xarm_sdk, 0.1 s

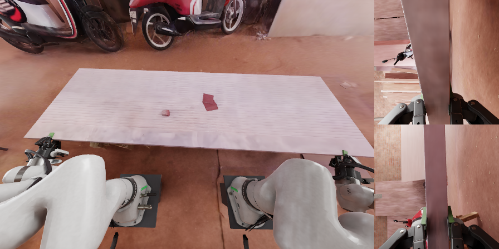R 219 -1016 -14, 91 -42 0, -1 -1 -100, 32. L 321 965 -14, 99 12 -2, -2 4 -100, 32. Camera 65 12 694, 45 0 -89, 1 -100 0
right.set_servo_cartesian([219.1, -1015.7, -14.0, -90.1, -0.7, -114.9])
right.set_gripper_position(295)
left.set_servo_cartesian([321.2, 965.4, -14.3, -91.1, 2.5, -83.1])
left.set_gripper_position(296)

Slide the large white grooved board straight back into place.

right.set_servo_cartesian([187.4, -1006.8, -3.0, -89.1, -0.6, -115.9])
right.set_gripper_position(4)
left.set_servo_cartesian([344.6, 975.0, 6.8, -88.3, 1.4, -84.4])
left.set_gripper_position(1)
